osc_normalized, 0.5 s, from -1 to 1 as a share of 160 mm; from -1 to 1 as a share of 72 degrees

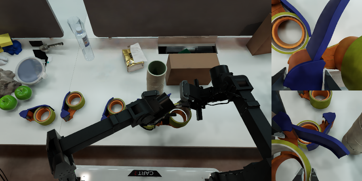R 295 -157 200, 6 70 -71, 100 -8 0, 10. L 246 -58 159, 30 -23 -93, 1 -97 24, 41. Camera -2 5 852, 48 3 -88, 2 -100 -3

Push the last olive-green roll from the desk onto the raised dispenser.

[0.000, 0.001, -0.063, 0.000, 0.000, 0.000, 1.00, 0.000, 0.000, 0.000, 0.000, 0.000, 0.000, 1.00]
